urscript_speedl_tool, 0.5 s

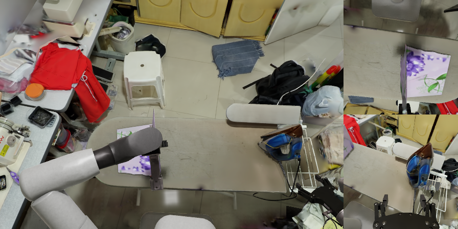R 471 875 166, -28 57 77, 93 -2 36, 71. L -60 978 333, 2 96 26, -99 5 -12, 9. Camera 1174, 0 90 44, 100 0 0

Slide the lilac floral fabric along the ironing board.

speedl(in_tool([0.000, 0.000, 0.000, 0.00, 0.00, 0.00]), a=5) # right
rq_move(0) # right
speedl(in_tool([0.001, 0.118, 0.022, -0.23, 0.01, 0.06]), a=5) # left
rq_move(255) # left
